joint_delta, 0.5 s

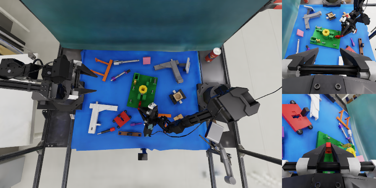R joints 31 29 27 80 -59 -83, -85 6 73, 51 78 -36, 70 -13 70, 12. L joints 0 -52 47 0 40 0, 3 208 301, 2 -82 -58, -100 -2 -1, 58. Camera -147 15 801, 21 -2 -98, 2 -100 2

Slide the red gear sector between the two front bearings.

R490494516486499517488 L500500500500500500499
